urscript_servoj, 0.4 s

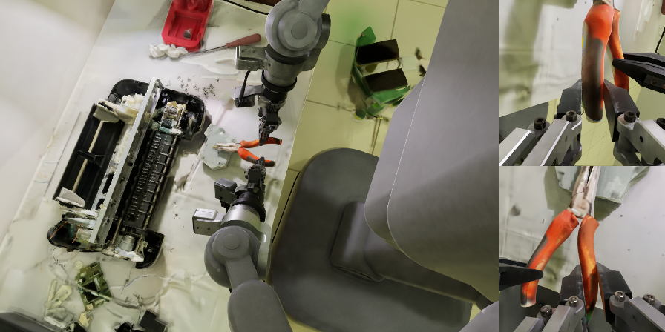R joints -7 39 -78 107 106 -23 26, 262 -80 74, 1 38 -92, 39 -85 -35, 16. L joints 61 -50 22 -98 -106 28 -17, 240 -26 79, 11 -75 -65, 23 -62 75, 18. Camera 178 208 864, 11 -26 -96, -93 -37 0
servoj([-0.1286, 0.6772, -1.3684, 1.8611, 1.8518, -0.3932, 0.4527]) # right
rq_move(210) # right
servoj([1.0689, -0.8773, 0.3772, -1.7108, -1.8476, 0.4918, -0.2952]) # left
rq_move(202) # left

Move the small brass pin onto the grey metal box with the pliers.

servoj([-0.0872, 0.6474, -1.3809, 1.8639, 1.8076, -0.4522, 0.3783]) # right
rq_move(255) # right
servoj([0.9878, -0.8331, 0.4289, -1.7024, -1.8767, 0.5465, -0.2488]) # left
rq_move(255) # left
